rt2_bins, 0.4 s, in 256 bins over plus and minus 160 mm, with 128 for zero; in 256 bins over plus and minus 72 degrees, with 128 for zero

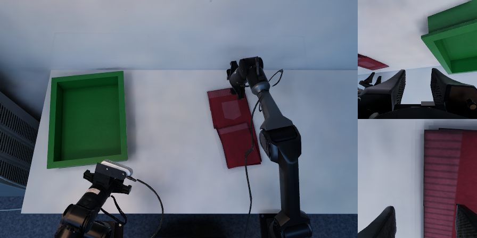R 536 -177 55, 22 10 -97, -96 -16 -23, 46. L 184 229 177, 67 -24 -70, 35 94 0, 33. Camera 7 42 1063, 36 -1 -93, -2 -100 0

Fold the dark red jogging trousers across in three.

0 126 126 105 129 132 128 138 128 128 128 128 128 128 168
